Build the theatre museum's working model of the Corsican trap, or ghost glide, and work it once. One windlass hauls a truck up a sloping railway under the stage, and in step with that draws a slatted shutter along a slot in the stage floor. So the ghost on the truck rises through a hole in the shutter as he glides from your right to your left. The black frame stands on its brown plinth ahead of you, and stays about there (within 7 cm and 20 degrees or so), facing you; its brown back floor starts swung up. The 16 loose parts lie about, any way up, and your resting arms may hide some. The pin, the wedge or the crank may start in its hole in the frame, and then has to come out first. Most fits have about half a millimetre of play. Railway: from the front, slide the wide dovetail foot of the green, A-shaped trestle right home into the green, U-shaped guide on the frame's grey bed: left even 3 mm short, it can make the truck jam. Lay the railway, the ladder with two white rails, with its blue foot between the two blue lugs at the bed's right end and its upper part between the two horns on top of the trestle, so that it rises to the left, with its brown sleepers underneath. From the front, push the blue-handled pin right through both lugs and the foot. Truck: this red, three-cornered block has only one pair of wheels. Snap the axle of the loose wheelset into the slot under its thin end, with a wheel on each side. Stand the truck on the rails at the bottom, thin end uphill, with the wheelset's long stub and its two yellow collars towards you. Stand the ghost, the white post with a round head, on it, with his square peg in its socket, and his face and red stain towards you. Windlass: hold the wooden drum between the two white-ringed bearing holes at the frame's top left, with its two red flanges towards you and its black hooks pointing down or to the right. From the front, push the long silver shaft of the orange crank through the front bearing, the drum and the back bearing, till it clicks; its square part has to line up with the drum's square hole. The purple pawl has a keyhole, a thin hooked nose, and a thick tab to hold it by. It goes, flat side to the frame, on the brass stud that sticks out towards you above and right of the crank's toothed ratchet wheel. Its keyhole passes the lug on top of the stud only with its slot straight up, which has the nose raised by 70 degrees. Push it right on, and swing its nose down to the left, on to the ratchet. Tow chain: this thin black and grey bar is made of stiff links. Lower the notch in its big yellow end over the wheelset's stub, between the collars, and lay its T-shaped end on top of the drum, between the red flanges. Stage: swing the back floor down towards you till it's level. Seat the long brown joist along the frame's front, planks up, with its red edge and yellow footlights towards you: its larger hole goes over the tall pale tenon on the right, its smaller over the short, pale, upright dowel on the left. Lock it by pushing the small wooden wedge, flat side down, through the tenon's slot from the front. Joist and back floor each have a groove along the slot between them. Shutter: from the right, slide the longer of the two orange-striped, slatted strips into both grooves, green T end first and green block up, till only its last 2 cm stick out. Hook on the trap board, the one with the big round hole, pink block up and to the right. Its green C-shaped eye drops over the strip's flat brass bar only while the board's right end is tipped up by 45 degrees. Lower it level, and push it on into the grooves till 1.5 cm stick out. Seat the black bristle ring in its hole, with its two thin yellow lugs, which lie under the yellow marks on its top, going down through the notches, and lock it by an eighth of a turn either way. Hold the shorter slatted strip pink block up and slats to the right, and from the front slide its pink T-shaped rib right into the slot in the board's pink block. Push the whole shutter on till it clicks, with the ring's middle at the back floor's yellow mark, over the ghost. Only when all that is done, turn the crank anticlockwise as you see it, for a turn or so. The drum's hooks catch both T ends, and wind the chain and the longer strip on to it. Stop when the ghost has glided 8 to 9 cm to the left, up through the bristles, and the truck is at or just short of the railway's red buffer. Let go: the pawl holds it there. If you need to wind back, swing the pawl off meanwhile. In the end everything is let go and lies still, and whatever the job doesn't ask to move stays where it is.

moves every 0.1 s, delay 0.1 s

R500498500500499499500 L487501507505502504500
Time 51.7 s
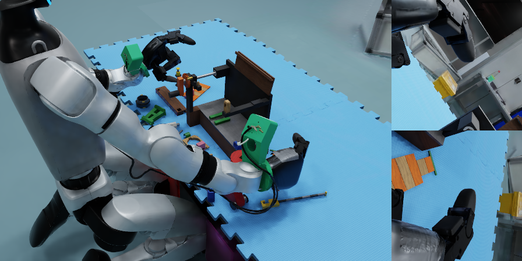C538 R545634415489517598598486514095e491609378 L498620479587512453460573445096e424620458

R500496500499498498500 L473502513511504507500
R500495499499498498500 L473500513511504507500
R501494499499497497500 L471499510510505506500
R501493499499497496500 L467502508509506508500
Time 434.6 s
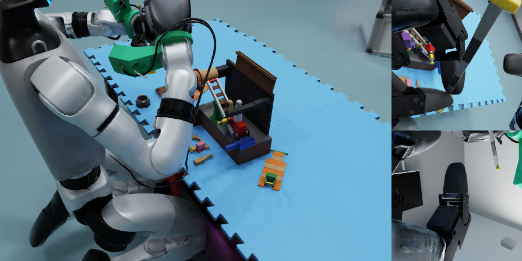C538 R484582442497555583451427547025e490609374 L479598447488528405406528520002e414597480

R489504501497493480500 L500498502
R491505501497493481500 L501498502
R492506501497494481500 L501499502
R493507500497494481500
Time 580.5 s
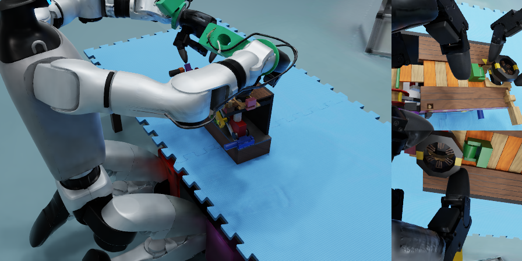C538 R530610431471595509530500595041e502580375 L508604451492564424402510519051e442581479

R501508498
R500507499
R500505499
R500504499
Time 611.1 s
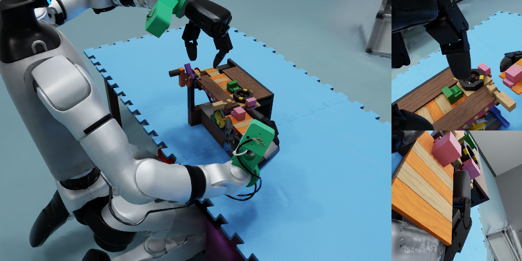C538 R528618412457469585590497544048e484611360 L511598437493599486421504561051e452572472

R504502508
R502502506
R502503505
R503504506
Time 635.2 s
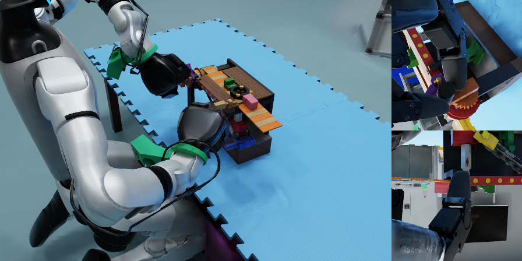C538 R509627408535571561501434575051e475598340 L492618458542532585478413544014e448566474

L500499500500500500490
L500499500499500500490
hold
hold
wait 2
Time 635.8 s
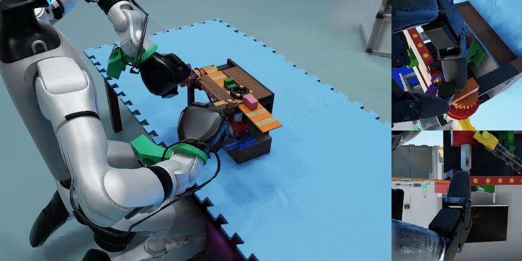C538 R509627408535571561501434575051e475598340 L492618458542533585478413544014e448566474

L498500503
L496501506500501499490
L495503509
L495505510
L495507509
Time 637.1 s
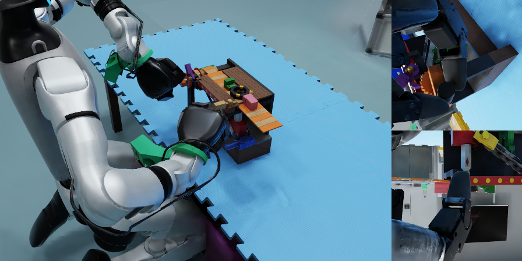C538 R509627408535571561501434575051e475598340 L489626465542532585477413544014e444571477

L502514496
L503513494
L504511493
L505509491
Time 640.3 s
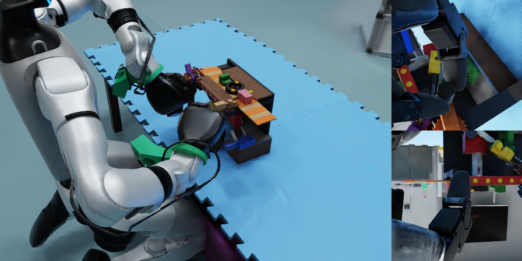C538 R509627408535571561501434575051e475598340 L496626451543532584477413545014e454574469

L499488501
L499489502
L498489503
L497491505
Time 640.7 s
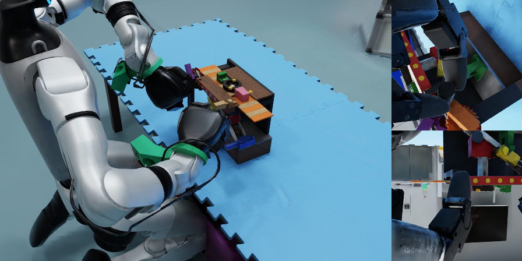C538 R509627408535571561501434575051e475598340 L495622452543532585477413544014e453571470

L497491506
L496492507
L496493508
L495495508
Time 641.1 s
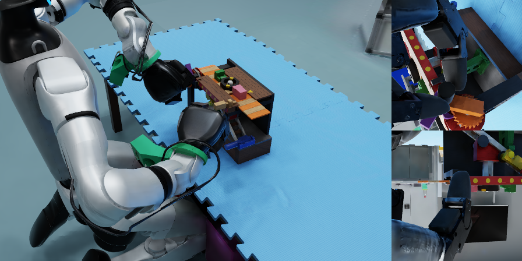C538 R509627408535571561501434575051e475598340 L494619454543532585477413544014e451569472

L495496509
L495497510
L494499511
L494501511
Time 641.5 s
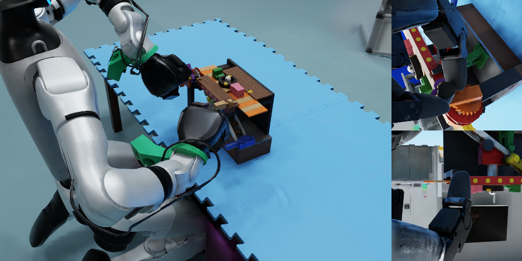C538 R509627408535571561501434575051e475598340 L493618457542534584477414546014e448568474

L494502512
L494504513
L493506514
L495506511
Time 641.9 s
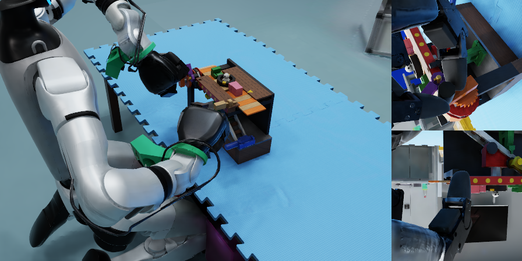C538 R509627408535571561501434575051e475598340 L491619460544533584477415546014e446567476

L495507509
L495508508
L495509509
L496510508
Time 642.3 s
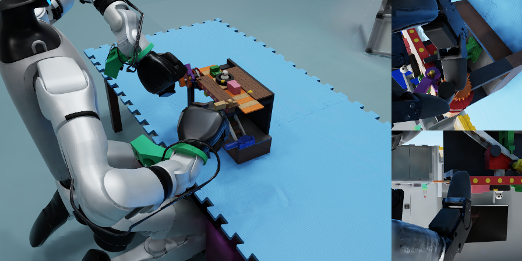C538 R509627408535571561501434575051e475598340 L490619461544532584476414546014e444568477

L496511508
L496511507
L497509505
L497507504
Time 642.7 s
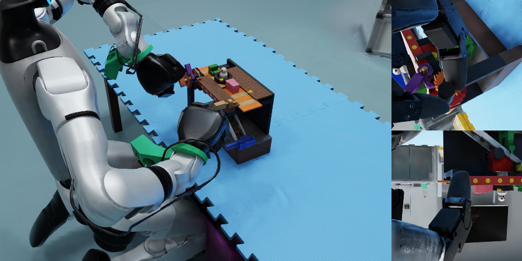C538 R509627408535571561501434575051e475598340 L490621463543531584476414544014e444569477

L498506503
L498506502
L498506502
L498506502
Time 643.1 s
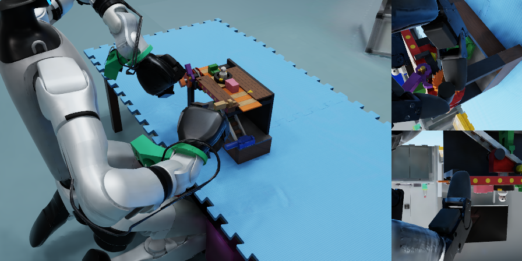C538 R509627408535571561501434575051e475598340 L489621463543531584476414544014e443569477

L498505502
L499503501
hold
hold
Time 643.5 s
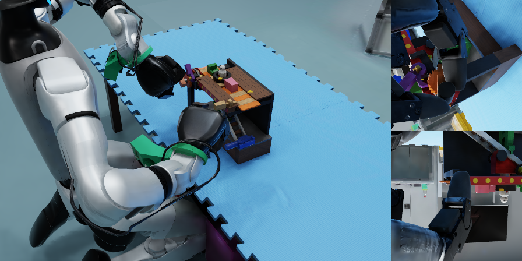C538 R509627408535571561501434575051e475598340 L489623464543532585477413544014e443570478

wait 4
L500501500
L500503500
L499504501
L499505501
L500504500
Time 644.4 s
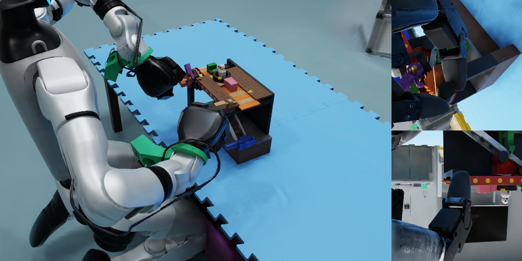C538 R509627408535571561501434575051e475598340 L489624465543532585477413544014e443571478

L500505500
L500505500
L500505499
L500503499
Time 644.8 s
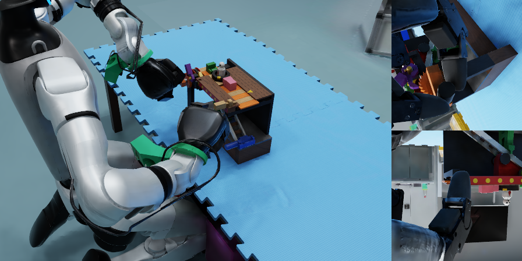C538 R509627408535571561501434575051e475598340 L489625465543532585477413544014e443571478

hold
hold
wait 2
L500500499500500500514
L500500499500500500514
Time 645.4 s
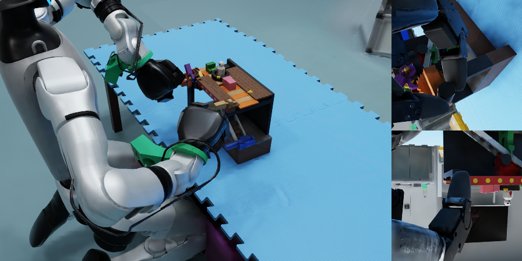C538 R509627408535571561501434575051e475598340 L489626465542532585477413544014e443572478

L500500500500500500510
L500499500500500500506
L501499500500500500505
L501499501500500500505
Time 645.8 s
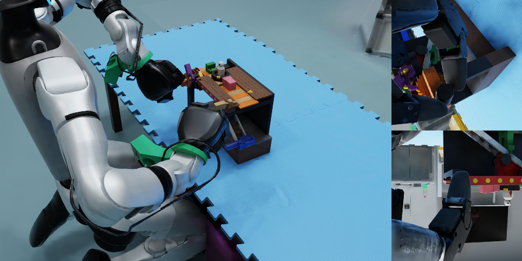C538 R509627408535571561501434575051e475598340 L489626464543532584478413545017e444572478

L501499501500500500505
hold
hold
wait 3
L497497495500500500511
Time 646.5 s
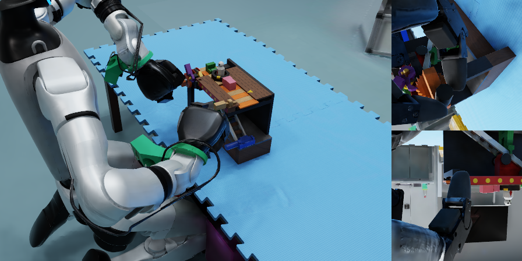C538 R509627408535571561501434575051e475598340 L489626464543532584478413545018e444572478

L494496490500500500511
L493495487500500500509
L494496487500500500507
L495497489499499500506
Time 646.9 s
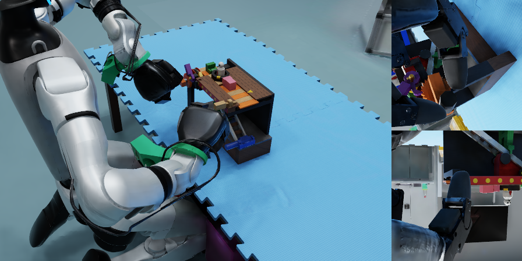C538 R509627408535571561501434575051e475598340 L487625462543532584478413544022e444572477

L496498493499499500506
L496498493499500500506
L496498493500500500505
L496498492500500500505
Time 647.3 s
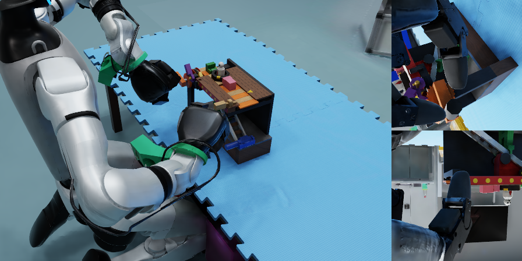C538 R509627408535571561501434575051e475598340 L486624459543532584478413544023e445571477

L496498491500500500505
L497498494499500500505
L498499496499500500505
L499500499500500500505
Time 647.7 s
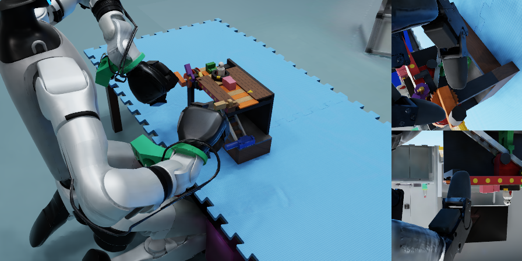C538 R509627408535571561501434575051e475598340 L485623457543532584478413545024e445572477

L499500499500500500505
L499500499500500500505
L499500499500500500505
hold
hold
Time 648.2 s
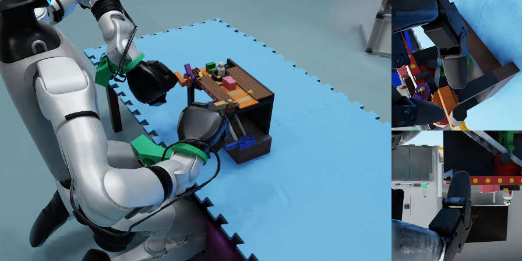C538 R509627408535571561501434575051e475598340 L485623457543532584478413545024e445571477

hold
hold
hold
hold
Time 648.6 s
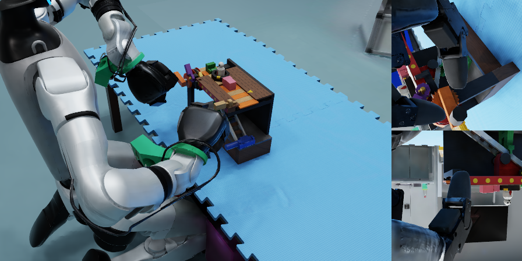C538 R509627408535571561501434575051e475598340 L485623457543532584478413545024e445571477

hold
hold
hold
hold
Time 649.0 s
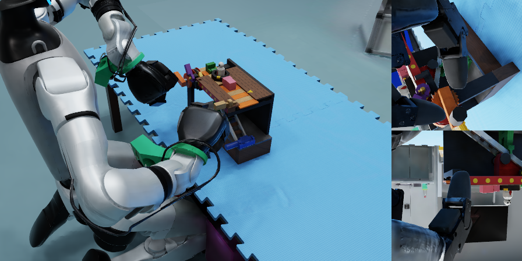C538 R509627408535571561501434575051e475598340 L485623457543532584478413545024e445571477

done
